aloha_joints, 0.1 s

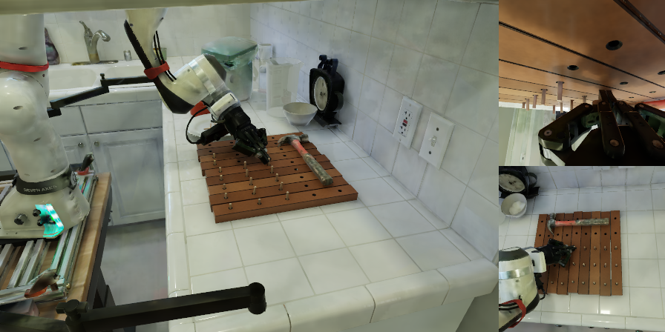R joints 9 14 1 -135 -89 135 139, 569 -25 38, 47 -63 -62, 80 60 0, 5. Camera 344 -796 500, 19 83 -52, 97 -23 0
[0.158, 0.242, 0.023, -2.352, -1.558, 2.348, 2.427, 0.06]

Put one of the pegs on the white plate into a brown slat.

[0.159, 0.234, 0.023, -2.357, -1.555, 2.347, 2.424, 0.16]
